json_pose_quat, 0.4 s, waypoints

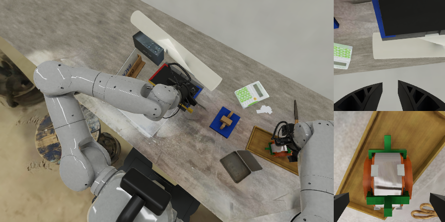R 534 -386 147, 15 -18 -97, 81 59 1, 89. L 476 101 250, 73 -9 -67, 16 99 5, 27. Camera 119 -26 954, 28 20 -94, 57 -82 0
{"right": {"position": [0.534, -0.386, 0.147], "rotation": [0.106, 0.449, 0.886, -0.047], "gripper": 0.089}, "left": {"position": [0.476, 0.101, 0.250], "rotation": [0.404, 0.082, 0.911, -0.010], "gripper": 0.027}}

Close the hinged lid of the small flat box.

{"right": {"position": [0.431, -0.309, 0.145], "rotation": [0.000, 0.553, 0.833, 0.001], "gripper": 0.090}, "left": {"position": [0.476, 0.101, 0.249], "rotation": [0.404, 0.082, 0.911, -0.011], "gripper": 0.026}}
